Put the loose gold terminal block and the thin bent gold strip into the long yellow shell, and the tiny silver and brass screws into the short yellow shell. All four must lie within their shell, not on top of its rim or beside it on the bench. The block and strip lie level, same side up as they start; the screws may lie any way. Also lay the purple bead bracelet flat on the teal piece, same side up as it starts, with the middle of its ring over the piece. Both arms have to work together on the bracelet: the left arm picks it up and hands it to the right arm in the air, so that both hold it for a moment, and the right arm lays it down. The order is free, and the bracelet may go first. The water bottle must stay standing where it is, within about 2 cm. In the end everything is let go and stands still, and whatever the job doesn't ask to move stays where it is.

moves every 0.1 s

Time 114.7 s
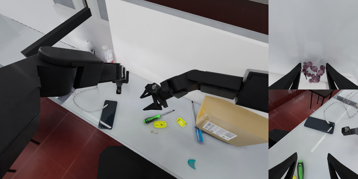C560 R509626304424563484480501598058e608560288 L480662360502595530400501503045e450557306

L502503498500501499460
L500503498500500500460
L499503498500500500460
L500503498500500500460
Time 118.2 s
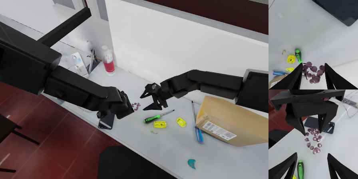C560 R509626304424563484480501598058e608560288 L493634301527595513460498592042e424538307

L497496502
L497496503
L498497503
L500497503
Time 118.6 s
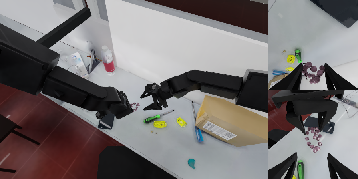C560 R509626304424563484480501598058e608560288 L492634301527595513460499591042e423538306

L501498501
hold
hold
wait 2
R493506501500501500500
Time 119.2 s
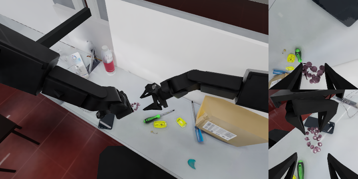C560 R509626305424563485481501598058e608560288 L493634301528595513460499591042e423538306

R486511501501502500500
R487510499
R488511493
R491512496499501500500
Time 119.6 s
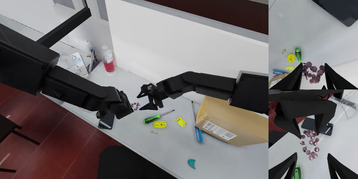C560 R505628306423563487483499598058e605562289 L493634301528595513460499591042e423538306

R489512497
R493509495
R495508496
R495508496
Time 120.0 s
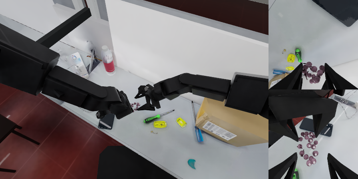C560 R503630306423563488484499599058e603564289 L493634301528595513460499591042e423538306

R492509495
R492508494
R493507495
R494508495
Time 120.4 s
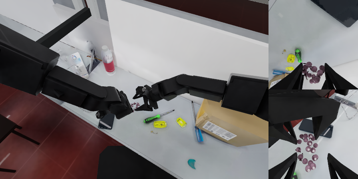C560 R500631306423563488484499599058e601565290 L492634301527595513459499591042e423538306

R496507496
R497505496
R498504496
R498504496
R498504496
R498504496
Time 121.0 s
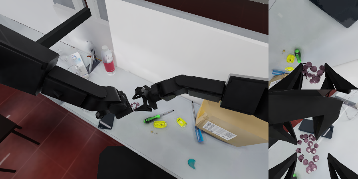C560 R500632305423562488484499599058e600566290 L492634301527595513459499591042e423538306

R499504497
R499502498
R500502499
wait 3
R500502497
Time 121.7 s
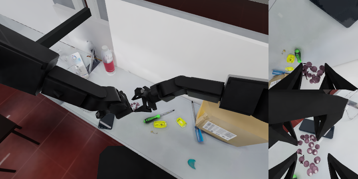C560 R499633305423562487484500599058e600567289 L492634301527595513459499591042e423538306

R501503494
R501502495
R500500496
R500497499500499500460
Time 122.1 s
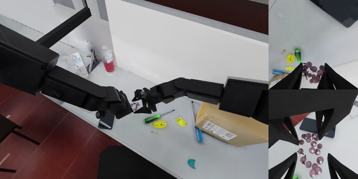C560 R499634303423563487484500599052e600567289 L492634301527595514459499591042e423538306

R500497499500500500460
R500497501500500500460
R500497501501500500460
R500497501501500500460
